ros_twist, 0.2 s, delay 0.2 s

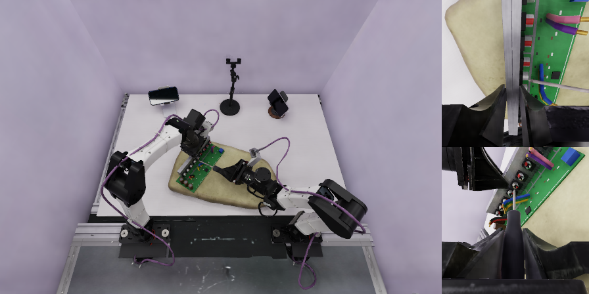R 228 -12 124, 65 74 -19, 29 -46 -84, 24. L 313 120 111, 26 -15 -95, -54 -84 -2, 17. Camera -157 3 970, 51 0 -86, 0 -100 0

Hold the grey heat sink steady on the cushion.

right_twist: {linear: {x: 0.015, y: 0.009, z: -0.006}, angular: {x: 0.00, y: 0.00, z: 0.00}}
right_gripper: {position: 0.000}
left_twist: {linear: {x: 0.000, y: 0.000, z: 0.000}, angular: {x: 0.00, y: 0.00, z: 0.00}}
left_gripper: {position: 0.000}
